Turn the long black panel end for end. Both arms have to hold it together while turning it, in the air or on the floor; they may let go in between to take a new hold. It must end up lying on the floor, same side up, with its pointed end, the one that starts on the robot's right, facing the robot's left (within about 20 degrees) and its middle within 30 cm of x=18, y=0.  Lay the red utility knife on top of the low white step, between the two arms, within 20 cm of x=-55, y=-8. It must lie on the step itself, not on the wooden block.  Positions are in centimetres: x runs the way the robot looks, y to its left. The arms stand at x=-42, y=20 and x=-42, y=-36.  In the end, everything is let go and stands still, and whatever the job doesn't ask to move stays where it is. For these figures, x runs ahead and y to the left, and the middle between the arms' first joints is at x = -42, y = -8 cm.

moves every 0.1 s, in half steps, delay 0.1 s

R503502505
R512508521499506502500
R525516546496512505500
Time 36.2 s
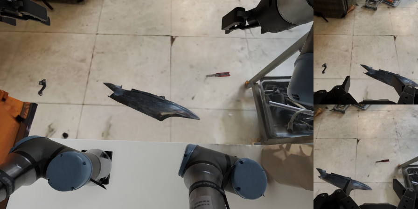C572 R556583328503587548600498498088 L418582335501588548600499499087

R543530577494522506500
R562546610491530510500
R580566639490540512500
R599590664488548513500
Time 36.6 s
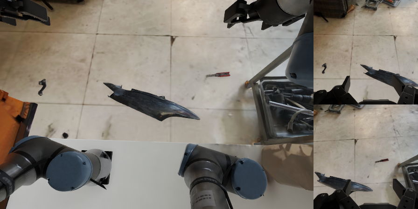C572 R560586336504589546599500490088 L418582335501588548600499499087

R614618683487556515500
R628650698486562517500
R602624654489550513500
R610650657488552513500
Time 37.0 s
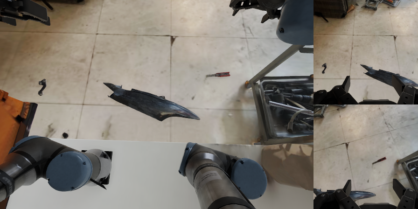C572 R573599357508591540595505468088 L418582335501588548600499499087

R619680660488558513500
R597650625491546510500
R609688631489554509500
R616724629489560509500
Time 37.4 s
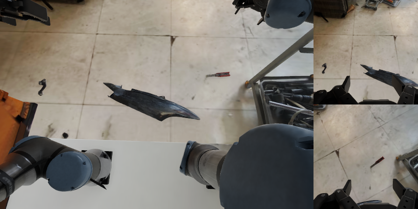C572 R586618376511594533585508448088 L418582335501588548600499499087

R594686601491548508500
R605724600489554507500
R607756593489560507500
R587710570492548506500
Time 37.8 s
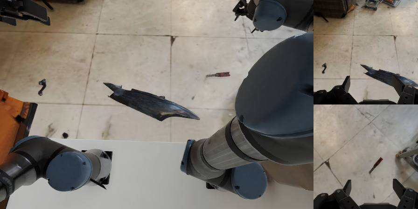C572 R598642389515596526571508430088 L418582335501588548600499499087

R591744563490554505500
R592770548490556505500
R571718533492546504500
R571744521492548504500
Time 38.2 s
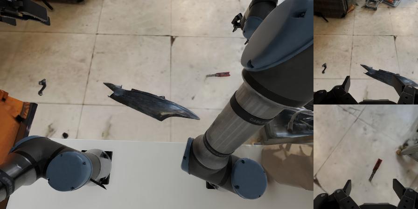C572 R609671398517597518554506416088 L418582335501588548600499499087

R567756507493550502500
R552704502493540502500
R549718490494542500500
R544718480494542500500
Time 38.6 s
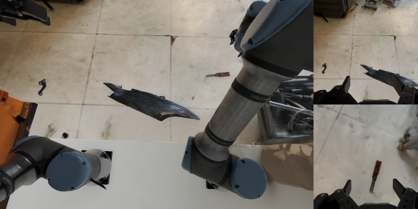C572 R617699399519598512536504407088 L418582335501588548600499499087

R541720471494542500500
R536708465494540500500
R528676465496534501500
R520632471496524499500
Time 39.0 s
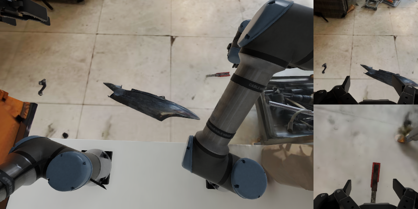C572 R621725397520598506520501402088 L418582335501588548600499499087

R513586479498516499500
R508550488498510499500
R504526493
R503514497
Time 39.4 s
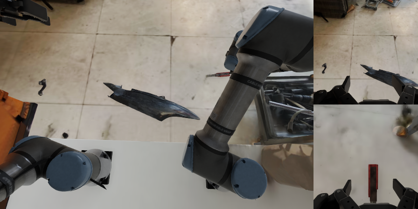C572 R623737394521598503512500401088 L418582335501588548600499499087

R503506499
R502504501
hold
hold
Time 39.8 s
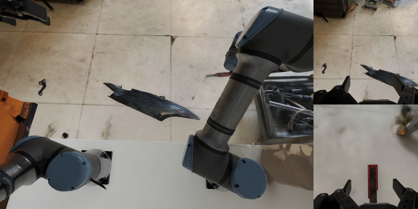C572 R623738394521598502511500401088 L418582335501588548600499499087

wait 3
R499510496500500500478
R498520493500500500478
R497526491500500500478
R497530491
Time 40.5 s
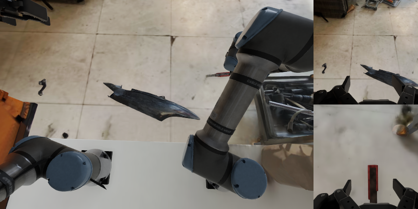C572 R624739394521598502511500401083 L418582335501588548600499499087

R497532491500500500488
R497530491
R497528491
R498526493
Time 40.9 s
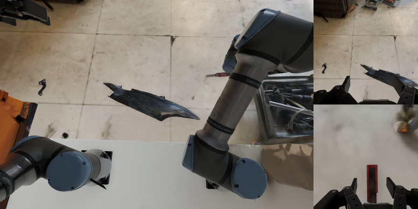C572 R623743393521598502511500401066 L418582335501588548600499499087

R498524493
R499522496
R499520497
R500518500
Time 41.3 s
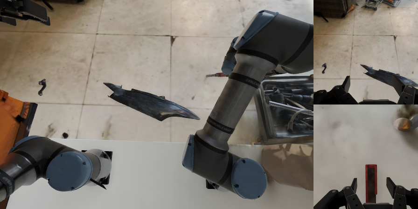C572 R623746392521598502511500401066 L418582335501588548600499499087

R500514500
R500514500
R500512500
R500510500
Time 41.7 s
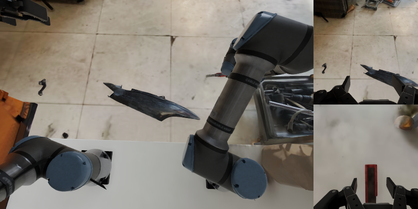C572 R623748392521598502511500401066 L418582335501588548600499499087

R500510500
R500508500
R500508500
R499508502
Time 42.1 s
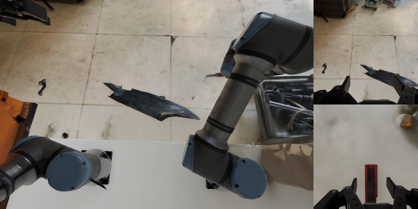C572 R623749392521598502511500401066 L418582335501588548600499499087

R499508502
R499508502
R500508500
R500508500
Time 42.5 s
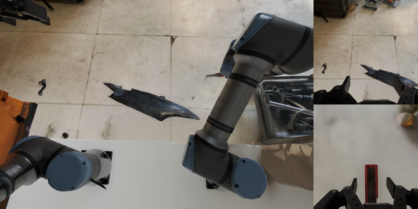C572 R623750392521598502511500401066 L418582335501588548600499499087

R500508500
R500508500
R499506502
R499504502
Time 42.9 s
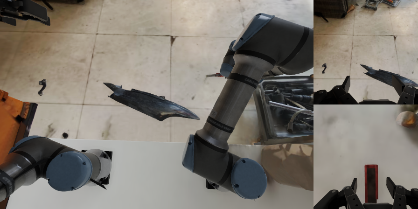C572 R623751391521598502511500401066 L418582335501588548600499499087

hold
hold
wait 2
R500500500502500501460
R500500500502500501460
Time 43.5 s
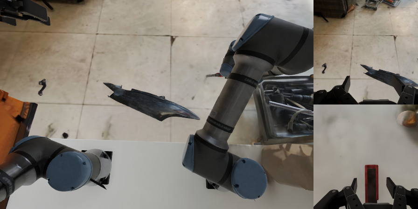C572 R623752392521598502511500401066 L418582335501588548600499499087

R500500500500500500460
hold
R501500498500500500460
R501500498500500500461
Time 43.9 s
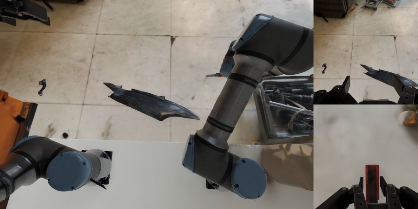C572 R623752392521598503511501401035 L418582335501588548600499499087

R501500498500500500471
R501500498500500500471
R501500498500500500471
hold
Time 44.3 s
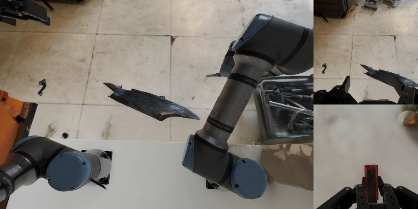C572 R623752392521598503511501401030 L418582335501588548600499499087

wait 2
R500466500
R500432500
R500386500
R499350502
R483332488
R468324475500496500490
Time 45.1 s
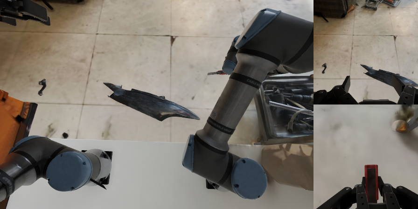C572 R623740391521598503511500401029 L418582335501588548600499499087

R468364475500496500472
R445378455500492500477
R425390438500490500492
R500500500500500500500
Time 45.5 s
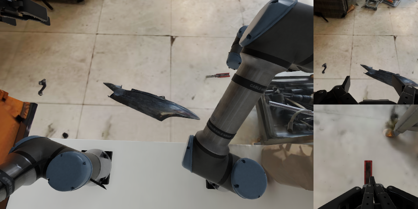C572 R619723388521598503512500401000 L418582335501588548600499499087

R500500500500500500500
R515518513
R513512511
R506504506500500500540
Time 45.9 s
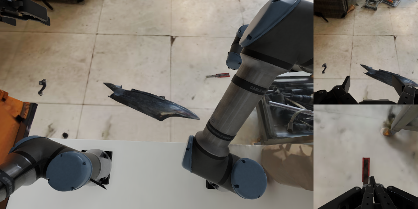C572 R617721386520598503513500401000 L418582335501588548600499499087

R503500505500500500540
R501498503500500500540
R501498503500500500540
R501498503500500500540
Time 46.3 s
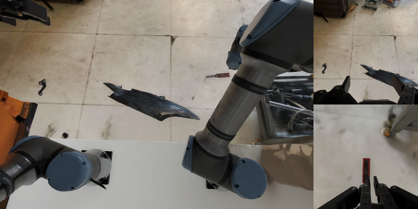C572 R618721387520598502513500401019 L418582335501588548600499499087

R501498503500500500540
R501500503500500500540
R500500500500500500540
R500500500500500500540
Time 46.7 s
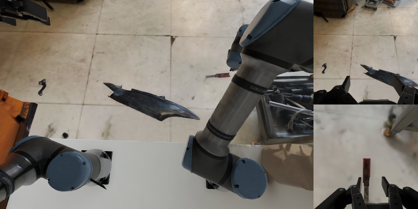C572 R618721387520598502513500401054 L418582335501588548600499499087

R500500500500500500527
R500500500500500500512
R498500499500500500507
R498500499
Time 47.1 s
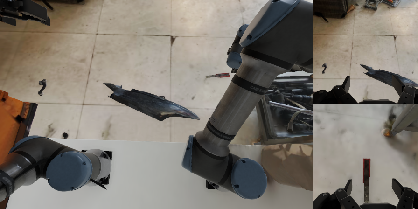C572 R618721387520598503513500401086 L418582335501588548600499499087

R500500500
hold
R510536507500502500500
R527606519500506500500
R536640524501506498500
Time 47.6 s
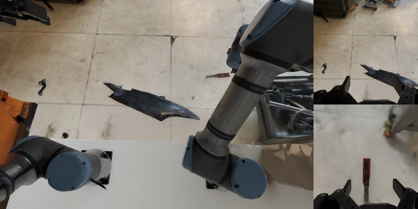C572 R618722387520598502513500401088 L418582335501588548600499499087

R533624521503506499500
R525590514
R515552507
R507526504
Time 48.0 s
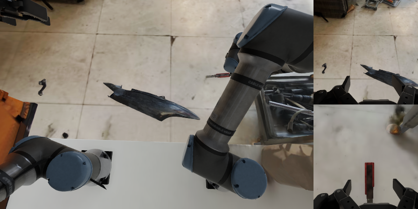C572 R622737390521598502511500401088 L418582335501588548600499499087

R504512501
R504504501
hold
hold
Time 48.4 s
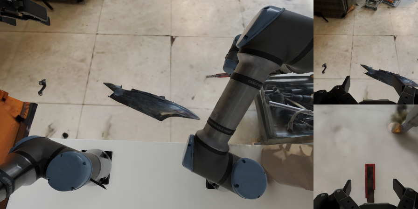C572 R623739390521598503510501401088 L418582335501588548600499499087

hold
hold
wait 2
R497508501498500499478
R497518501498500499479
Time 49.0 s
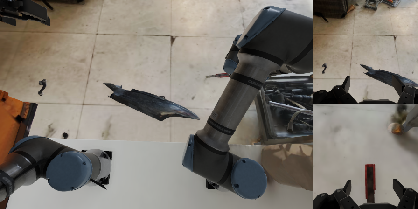C572 R623739390521598503510501401088 L418582335501588548600499499087

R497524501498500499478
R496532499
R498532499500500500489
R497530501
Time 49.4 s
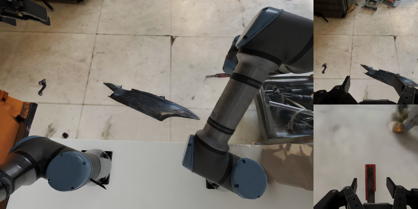C572 R623741390521598502510500400066 L418582335501588548600499499087

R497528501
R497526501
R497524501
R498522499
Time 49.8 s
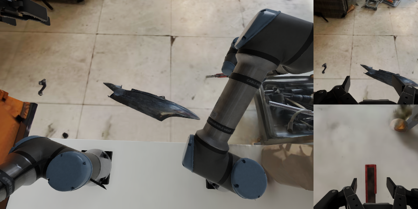C572 R623745390521598502510500400066 L418582335501588548600499499087

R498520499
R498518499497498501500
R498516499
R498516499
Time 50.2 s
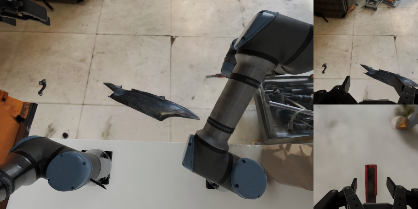C572 R623747390521598502510500400066 L418582335501588548600499499087

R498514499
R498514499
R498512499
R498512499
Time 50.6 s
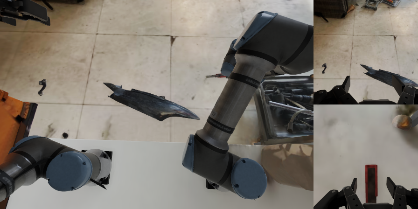C572 R623748390521598502510500401066 L418582335501588548600499499087

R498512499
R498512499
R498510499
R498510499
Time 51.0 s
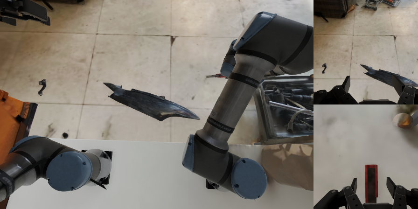C572 R623749390520598501511499401066 L418582335501588548600499499087

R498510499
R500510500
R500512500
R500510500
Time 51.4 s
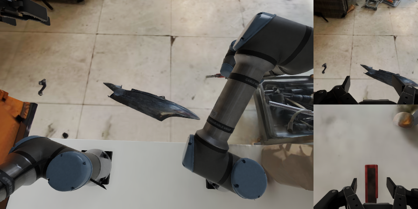C572 R623750390520598501511499401066 L418582335501588548600499499087

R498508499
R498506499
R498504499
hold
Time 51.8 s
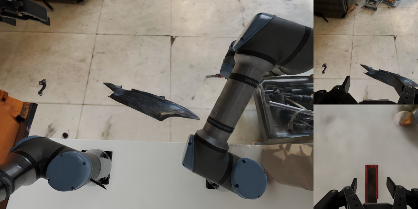C572 R623751390520598502511499401066 L418582335501588548600499499087

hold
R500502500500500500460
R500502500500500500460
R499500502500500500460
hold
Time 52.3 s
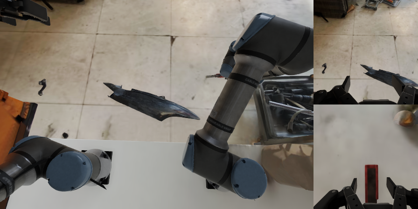C572 R623751390520598501511499401061 L418582335501588548600499499087

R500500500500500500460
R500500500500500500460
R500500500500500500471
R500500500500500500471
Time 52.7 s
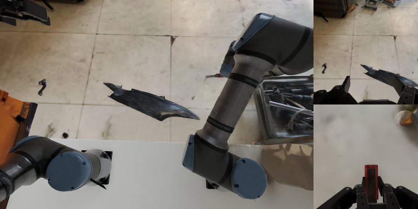C572 R623751390521598502511499401029 L418582335501588548600499499087

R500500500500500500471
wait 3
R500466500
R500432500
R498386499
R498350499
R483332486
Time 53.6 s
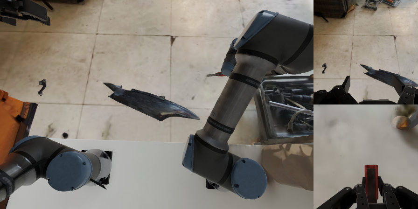C572 R623745390520598501511499401029 L418582335501588548600499499087

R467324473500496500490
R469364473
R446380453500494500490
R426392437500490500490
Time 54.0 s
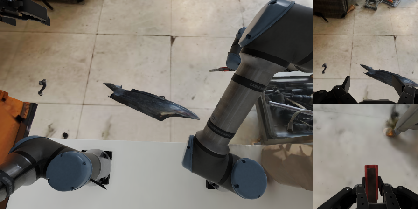C572 R620725388520598502512499401029 L418582335501588548600499499087

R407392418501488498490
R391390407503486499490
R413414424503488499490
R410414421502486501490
